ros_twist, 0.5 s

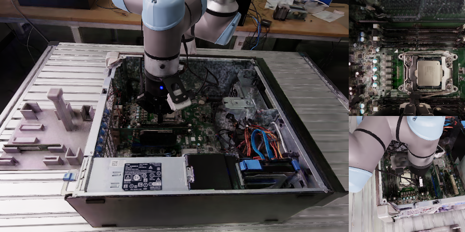R 416 -90 51, -1 1 -100, 0 100 1, 0. Camera 813 -105 496, -67 10 -74, 6 100 8

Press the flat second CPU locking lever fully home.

twist: {linear: {x: -0.004, y: 0.001, z: -0.015}, angular: {x: 0.00, y: 0.00, z: 0.00}}
gripper: {position: 0.000}
